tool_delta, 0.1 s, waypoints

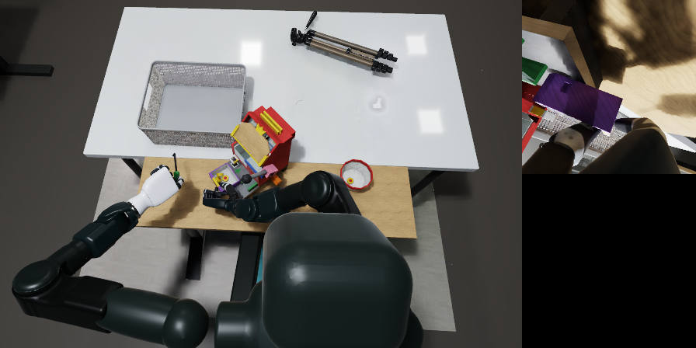R -158 1066 406, -23 62 75, -77 36 -53, 9, tips -32 67 212, -23 95 205, -28 67 143, -46 80 131, -69 90 130. L -283 993 401, 23 76 61, 79 -51 34, 17, tips 8 75 217, 2 113 213, 16 73 152, 34 84 140, 58 94 142. Camera 1137, -1 92 39, 100 1 0

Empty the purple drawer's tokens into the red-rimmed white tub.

R483501488500499499491t500500500 L501500500499499500483t500500500i500500500l500500500
